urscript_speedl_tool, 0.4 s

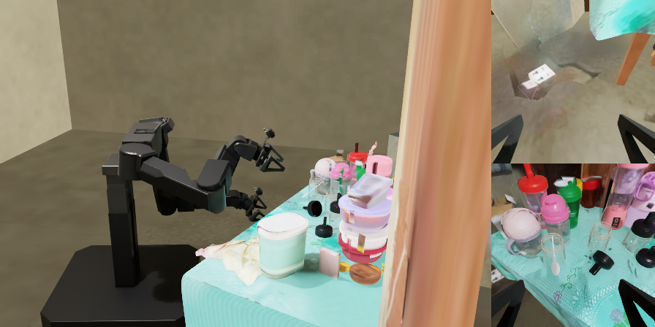R 131 661 1812, 91 42 -2, -2 0 -100, 99. L 92 1076 2257, 86 50 9, 2 15 -99, 99. Base. Camera 832, 0 34 94, 100 0 0

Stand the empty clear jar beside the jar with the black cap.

speedl(in_tool([0.000, 0.000, 0.000, 0.00, 0.00, 0.00]), a=5) # right
rq_move(2) # right
speedl(in_tool([0.000, 0.000, 0.000, 0.00, 0.00, 0.00]), a=5) # left
rq_move(2) # left
set_base([0.050, -0.004, 0.048])
